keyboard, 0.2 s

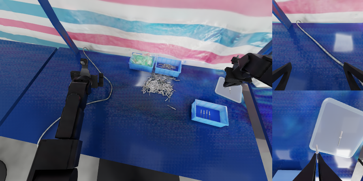R 465 521 339, -1 100 0, 97 1 -24, 4. L -233 507 393, -6 52 85, 99 13 -1, 99. Base. Camera 584, 1 86 50, 100 -1 0

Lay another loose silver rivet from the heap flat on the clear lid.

R> d15 f2 w1 x4
